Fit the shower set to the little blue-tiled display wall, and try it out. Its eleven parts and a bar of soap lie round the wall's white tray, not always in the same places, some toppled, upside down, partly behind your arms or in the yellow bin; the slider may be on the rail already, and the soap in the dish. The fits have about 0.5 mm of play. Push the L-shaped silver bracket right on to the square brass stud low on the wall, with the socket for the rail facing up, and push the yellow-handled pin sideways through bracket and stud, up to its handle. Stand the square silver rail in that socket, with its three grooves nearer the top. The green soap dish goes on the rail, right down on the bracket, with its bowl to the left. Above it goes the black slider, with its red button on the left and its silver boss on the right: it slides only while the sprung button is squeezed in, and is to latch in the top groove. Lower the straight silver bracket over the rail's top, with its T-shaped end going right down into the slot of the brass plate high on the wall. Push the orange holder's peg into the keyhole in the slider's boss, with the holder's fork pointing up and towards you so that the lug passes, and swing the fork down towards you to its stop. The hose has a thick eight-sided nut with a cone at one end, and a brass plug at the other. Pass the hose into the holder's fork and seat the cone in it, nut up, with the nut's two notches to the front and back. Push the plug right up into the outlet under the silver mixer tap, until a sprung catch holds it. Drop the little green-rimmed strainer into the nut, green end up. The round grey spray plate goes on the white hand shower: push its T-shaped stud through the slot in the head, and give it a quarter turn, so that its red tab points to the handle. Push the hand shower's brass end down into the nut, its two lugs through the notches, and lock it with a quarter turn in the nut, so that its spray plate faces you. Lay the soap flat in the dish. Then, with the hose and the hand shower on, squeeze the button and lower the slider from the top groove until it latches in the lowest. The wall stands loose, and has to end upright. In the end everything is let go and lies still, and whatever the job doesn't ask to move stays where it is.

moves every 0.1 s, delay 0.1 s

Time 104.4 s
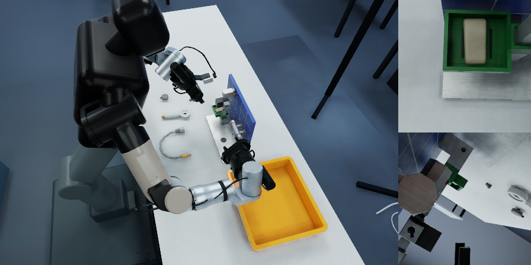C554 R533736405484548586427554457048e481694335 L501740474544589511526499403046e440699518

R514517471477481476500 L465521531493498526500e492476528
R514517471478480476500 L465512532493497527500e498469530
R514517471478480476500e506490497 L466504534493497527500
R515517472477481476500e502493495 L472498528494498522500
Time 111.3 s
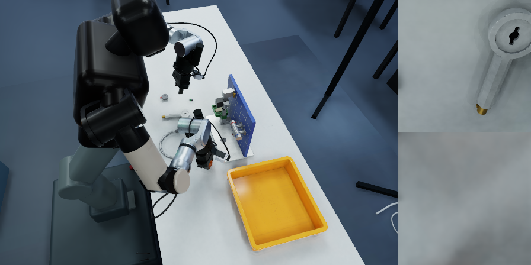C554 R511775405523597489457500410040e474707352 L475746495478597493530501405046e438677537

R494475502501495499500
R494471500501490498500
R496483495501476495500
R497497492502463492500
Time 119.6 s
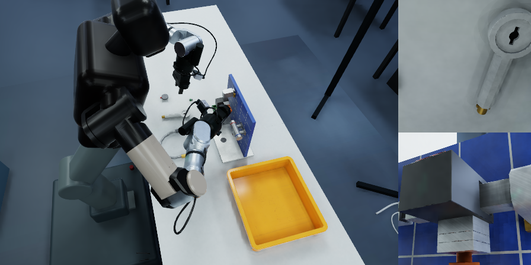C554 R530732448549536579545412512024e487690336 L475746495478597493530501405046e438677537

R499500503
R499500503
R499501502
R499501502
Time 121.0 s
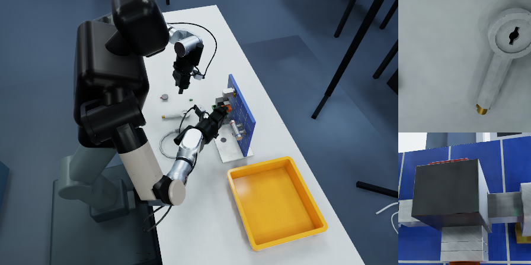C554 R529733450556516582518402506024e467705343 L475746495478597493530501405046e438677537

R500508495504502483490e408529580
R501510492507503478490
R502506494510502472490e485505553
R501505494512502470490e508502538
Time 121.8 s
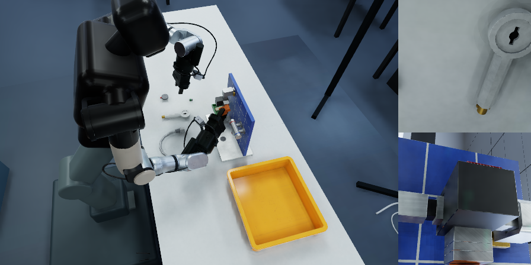C554 R528736450551477583469405493024e446716373 L475746495478597493530501405046e438677537

R503499496
R503499496
R503498496
R503498496
R502499496
R502499496
R503499496500501500514
R503499496500501500513
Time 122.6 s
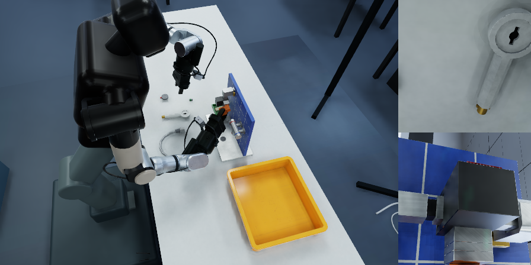C554 R528736450551476583469405492025e447716373 L475746495478597493530501405046e438677537

R502499497500501500511
hold
hold
hold
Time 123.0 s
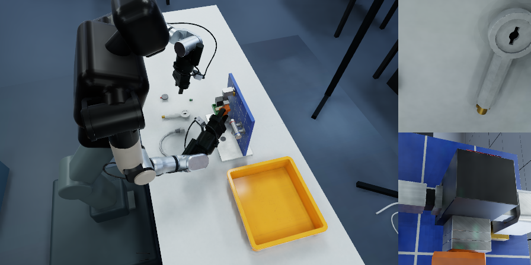C554 R529735449552476582469405493036e446716372 L475746495478597493530501405046e438677537

hold
R494502492
R489505483
R487508477497500509500
R488507477495500519500 Le504490503
R489506483491500531500 Le504488504
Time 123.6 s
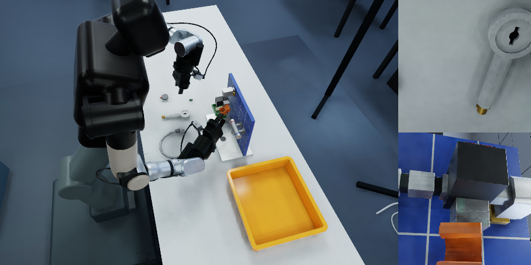C554 R525737442554484582479402494036e442716364 L475746495478597493530500405046e439677537

R493503492489499535500
R493498496492499524500e537479435
R493497497492498525500e573463437
R495500497494499520500
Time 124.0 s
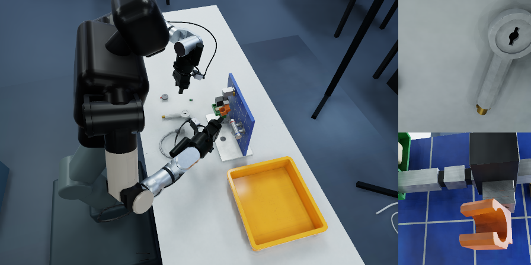C554 R523739438554517582523403505036e449708340 L475746495478597494530501405046e439675538

R497501494491498525500 Le504490503
R491506493490503539500 Le504490503
R494502490488506539500
R483507492490515535500
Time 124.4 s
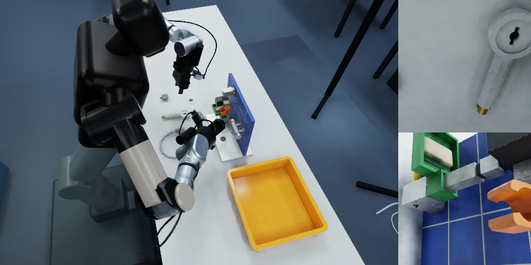C554 R520741435540551576567427513036e479689328 L475746495478597494530501405046e440673538

R482510490490523529500
R473515492492527525500 L495498493
R475515492491531521500e493529523 L489496486
R472517492491532521500e490533529 L485497474499500501500
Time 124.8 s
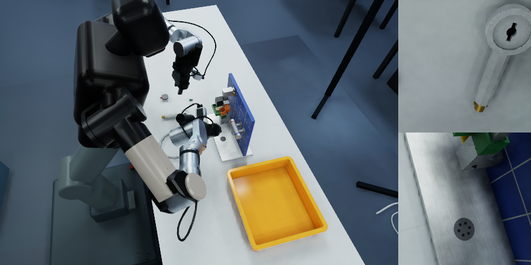C554 R512747430536577553593464489036e486688333 L474746493478597493531500405046e441673538

R472516492491531520500 L482499465499499501500
R472517492491532520500 L490508453e519517485
R473517492491532520500 L499516447499501501500e529524474
R474517491491532521500 L510522448
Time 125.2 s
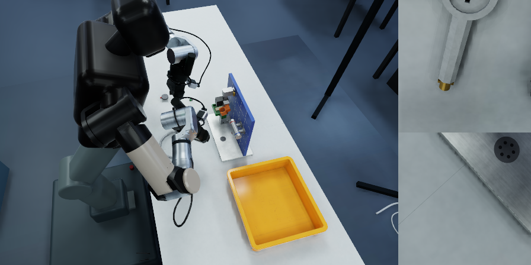C554 R500755425529593524584487448036e481701346 L469747477477597492533500406046e445679533

R474518491491532521500 L516525453
R473518491490532520500 L519524467501502500500
R473517491490532520500 L520523479
R477515493492527518500e496504512 L517517488
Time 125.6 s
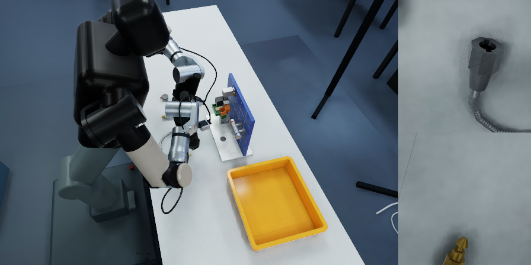C554 R489762421504600502551499414036e475708357 L476757460477597492531500405046e456689519

R481513493494523515500e502500505 L512511491e512499490
R490508495495515509500 L506506496e508495497
R492506497497510506500 L502502499
R495503499499505503500
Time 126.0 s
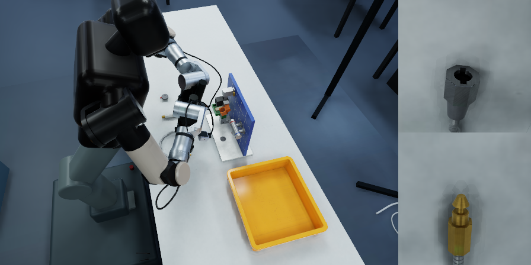C554 R482767419485599495524499403036e474709361 L480761457477597493531500405046e460690515

Re507496498
Re509496499
R502500500
hold
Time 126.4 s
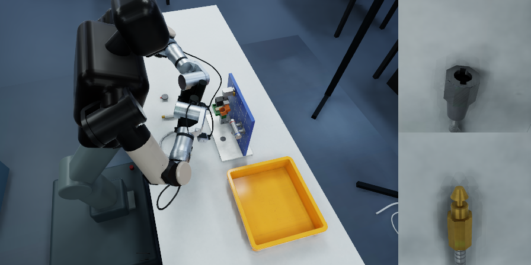C554 R480767419483598495521499402036e475709360 L480762457477597493531500405046e460690515

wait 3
R502506501 L499508500500502499500
R503512501 L499515500500504499500
R503518501499500501500e510495502 L497525499501506500500
R502523502e512495503 L498532498501507500500
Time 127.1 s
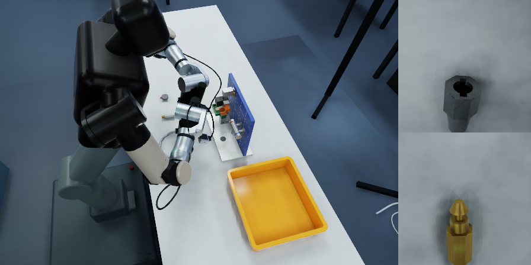C554 R481771419482598495521499402036e475709361 L480766457478597494527500404046e459691514

R503523499 L495532498500505500500
R499521498 L494530499
R497515499 L494523499
R496511499 L495516498
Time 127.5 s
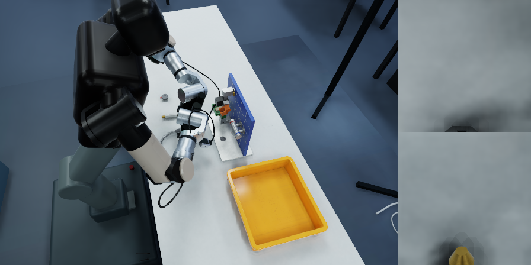C554 R482779419482598494521498402036e477708361 L479778457478597496521500402046e458695510

R498506500499500500464e504498501 L497508499500501500460
R499502499499500500464e505497500 L498503500500501500460
R501500499500499500479 L499500500500500500468
R500500499500500500485 L499500500500500500474
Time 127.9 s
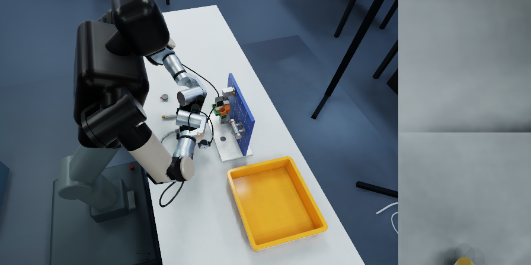C554 R481782419482598494521498402017e477708362 L478781457478597496521500402026e458696508

R500500500500500500485 L499500499500500500474
R500500500500500500485 L500500500500500500474
L500500500
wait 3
R500491500 L500490500
R500482500 L500481500
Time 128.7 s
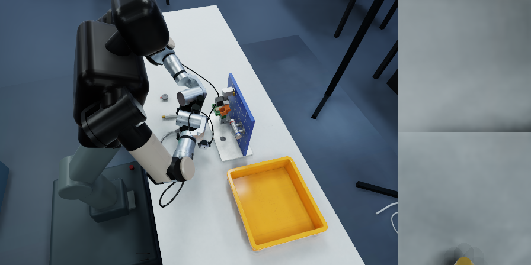C554 R481781419482598493521497402017e478708362 L478781456478597496520500402027e458696509

R505471502502499497490 L504469500500501496490
R509465502503499495490 L507460500501501493490
R506479502502499497490e513491495 L506475500501501495490
R502494501e509494498 L504493500
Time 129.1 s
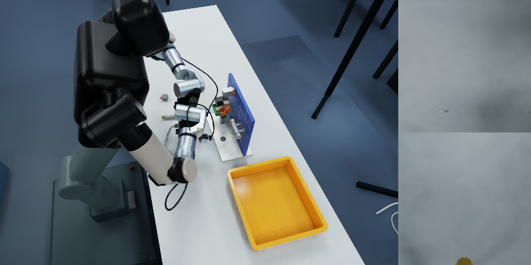C554 R483770420486599496522499402017e480706359 L478769456483598496520500402027e459692513

hold
hold
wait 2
R505499500503500497490 L503496501499500496490
R510498501506499494490 L506492500499501491490
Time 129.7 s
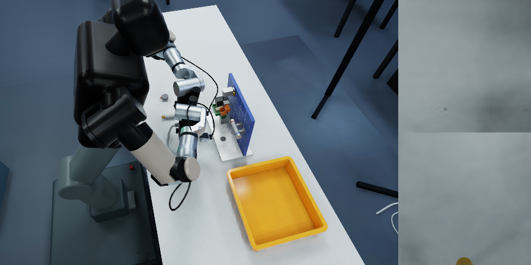C554 R484769420487599497523500403017e482704358 L479768456485599497519500402027e459691514

R516498501509498490490 L509487499498502485490
R520498503511497487490e502492478 L512484498497503481490
R522498502511496485490e500492477 L512483498498503479490
R525498503511496483490 L513482497499503477490
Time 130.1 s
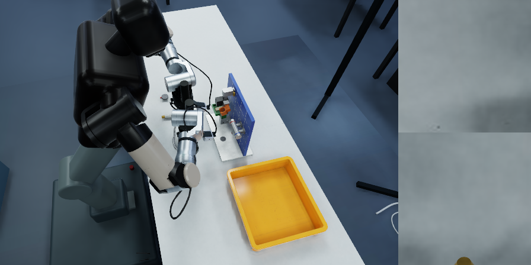C554 R491768421504599510527509404017e482702351 L485762456509599494516493401027e455690519

R524499504511496483490 L513482496499503477490
R524500504510496483490 L513483496500503478490
R524501504509496483490 L513484495502503478490
R524502505508496482490 L513485495504503477490
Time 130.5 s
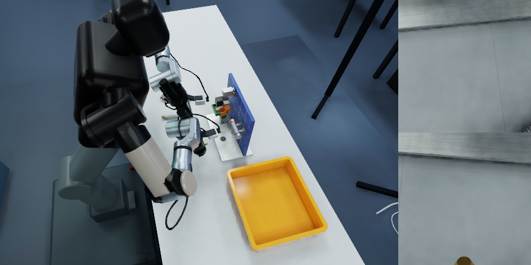C554 R503767423529592527536516408017e479701343 L492754454543590493508489401027e451690522

R525503505507496482490 L512485493503504477490
R524503504507496482490 L512485493503504478490
R525503504508497482490e479508494 L512485494504503478490e488514493
R524504504507497482490e477510497 L513485494504502478490e488514492
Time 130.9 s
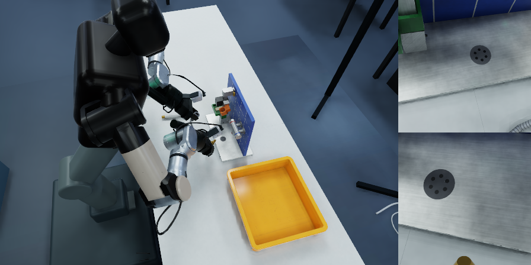C554 R515767426551576540546515413017e473702339 L499746452572569495500492400027e448694520

R524503504507497482490 L512486495504502479490
R525502505508497482490 L513485495504503478490
R525503504507497482490 L513485494504503478490
R525503504507497482490 L514485494504503478490
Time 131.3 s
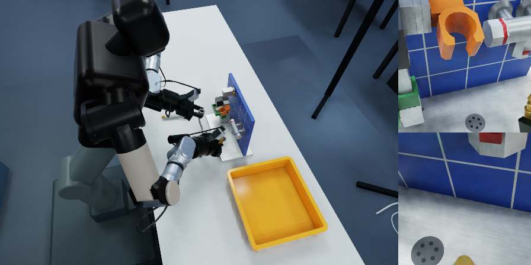C554 R526767429567553551555511417017e464706341 L505739451591541495495499400027e445699517

R523501504507498484490 L514485493504503477490
R513505500503499491490 L507493496502502487490
R512506499502499492490 L507492496502503488490e497505495
R512503501503498491490e511501510 L506492497502502490490
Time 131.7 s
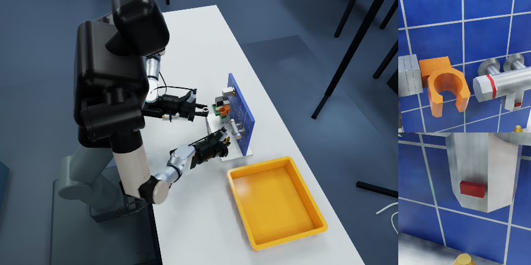C554 R534767430574534557559506420017e457711348 L510733449599515493492505400027e445701514

R515500505504497488490 L507494497502501489490
R518498506504497486490 L511488495502502484490
R512493503502497491490 L509491497503501487490
R504488502500498497490 L506493498502501491490
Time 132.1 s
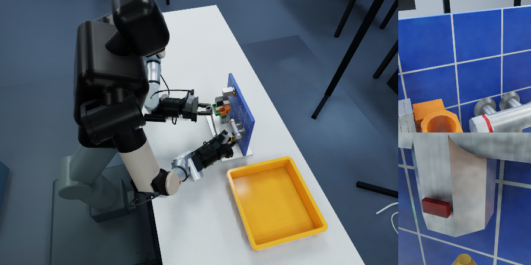C554 R540767431577519561562502421017e465711352 L514729447600496491491510401027e445703511

R501492501 L502496498501501495490
hold
hold
hold
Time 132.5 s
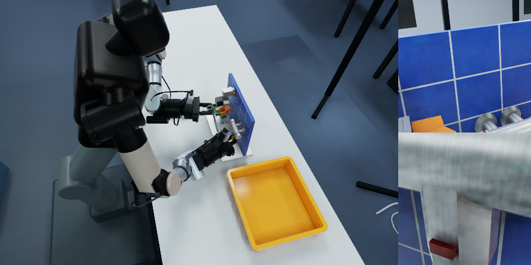C554 R540764432576517562563501422017e465710351 L515728447599490490491512401027e445703510

hold
R500500499
R500499499
R499498500
R499497500
R500497500
R500498499
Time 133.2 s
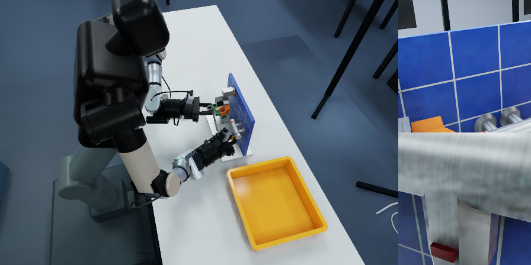C554 R540764432576517562563501422017e465710351 L515728447599490490491512401027e445703510

R500498500
R500497500
R500497500
R500497499
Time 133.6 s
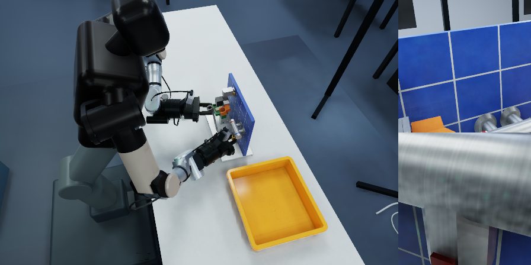C554 R540763432576517562563501422017e464710350 L515728447599490490491512401027e445703510

R500497500
R500498500
R500498500
R500497500
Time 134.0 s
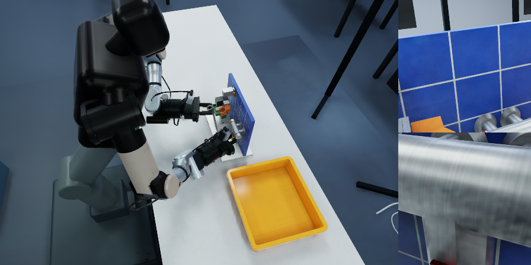C554 R540762432576517562563501422017e464710350 L515728447599490490491512401027e445703510

R500497500
R499498500
R500498500
R500497500
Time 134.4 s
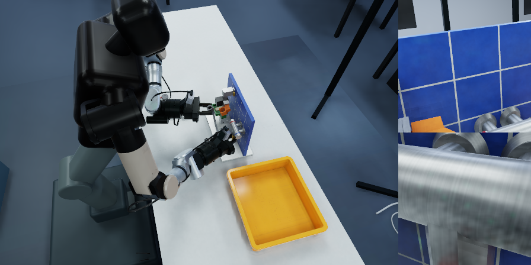C554 R540761432576517562563501422017e464710349 L515728447599490490491512401027e445703510

R500497500
R500497499
R500496499
R500495499
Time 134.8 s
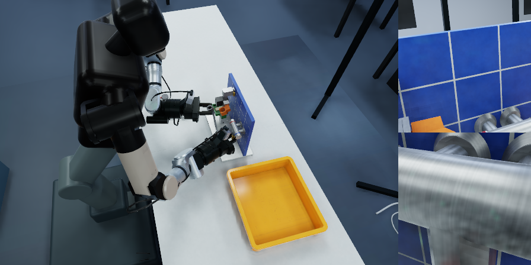C554 R540761432576518562563501422017e463710349 L515728447599490490491512401027e445703510

R501494500
R500500500500500500490
hold
hold
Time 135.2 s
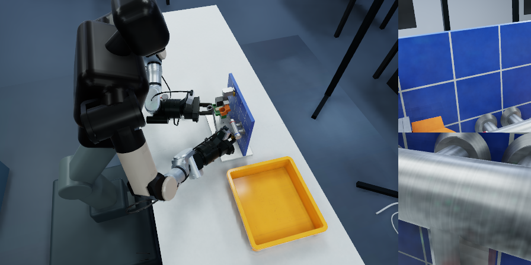C554 R540760432576519562563501422017e463710348 L515728447599490490491512401027e445703510

hold
hold
hold
R500501500500501498490
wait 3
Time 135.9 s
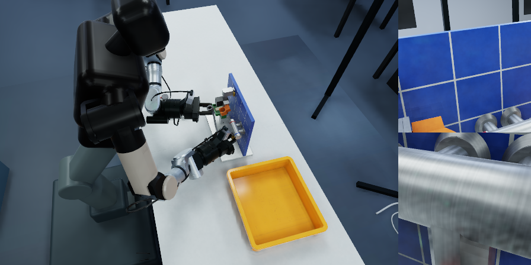C554 R540760432577517562563500422017e463710349 L515728447599490490491512401027e445703510

hold
R500499500
R500498500
R500497500
R500497500
R500496500
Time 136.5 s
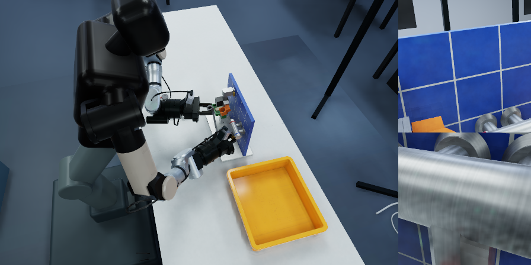C554 R540760432577518562563500422017e462710349 L515728447599490490491512401027e445703510

R500495501
R501494501
R501494501
R501493501
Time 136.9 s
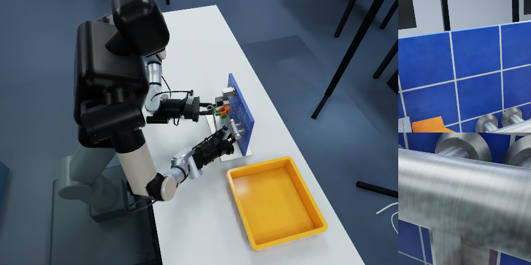C554 R539760432577518561563500422017e462710348 L515728447599490490491512401027e445703510

R501495500
R500497500
R500497500
R500497500
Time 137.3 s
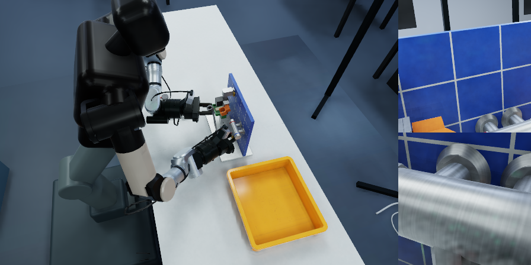C554 R540758432577518561562500422017e461710348 L515728447599490490491512401027e445703510

R501497500
R501497500
R500496500
R500496500
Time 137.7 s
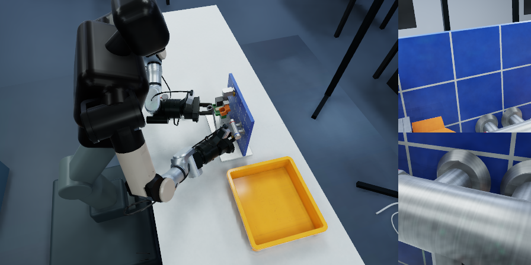C554 R540758432577518562563500422017e461710347 L515728447599490490491512401027e445703510

R501495500
R501494501
R501494501
R502495501
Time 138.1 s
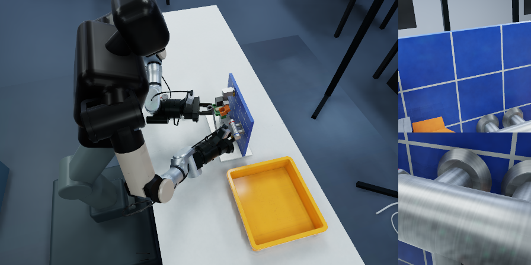C554 R539758431577519562563500422017e460710347 L515728447599490490491512401027e445703510

R502495501
R502494501
R502494501
R502495501
R500500500500500500490
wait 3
R500500500500501499490
R501501500501502498490
hold
hold
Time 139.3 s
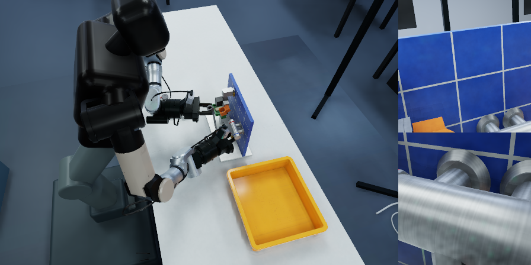C554 R539758431578517561562500421017e460711348 L515728447599490490491512401027e445703510

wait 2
R500500500
R500499500
R500498499
R500497499
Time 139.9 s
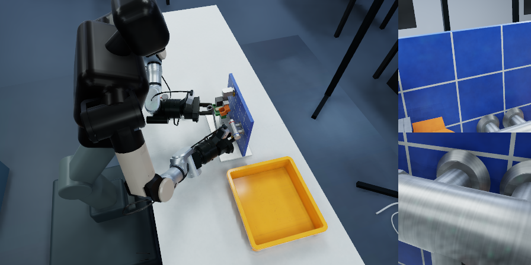C554 R539758431578517560561499421017e460711348 L515728447599490490491512401027e445703510

R500496500
R500496500
R500495500
R500495500
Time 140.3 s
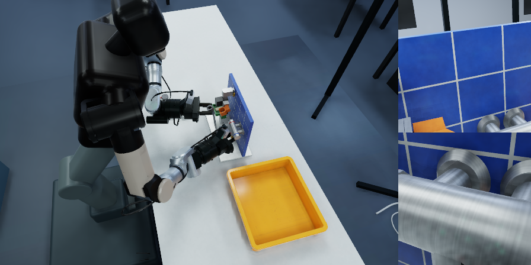C554 R539758431578518560561500421017e460711347 L515728447599490490491512401027e445703510

R501495500
R502495501
R502495501
R501495501
R501495501
R500500500500500500490
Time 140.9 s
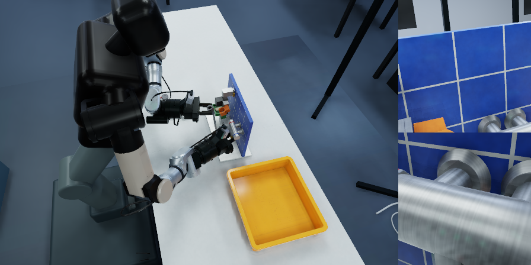C554 R538758431578518560561500421017e459711347 L515728447599490490491512401027e445703510

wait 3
R500500500
R500501500
R500502500
R500503500
R500504500
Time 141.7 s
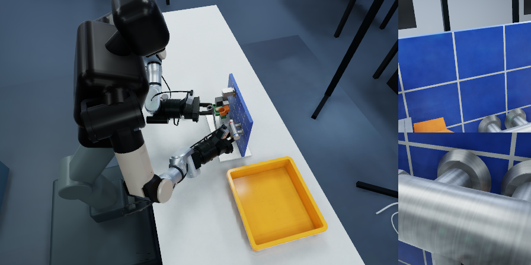C554 R538758431578518560561500421017e459711347 L515728447599490490491512401027e445703510

R500504500
R500504500
R500504500
R500504500
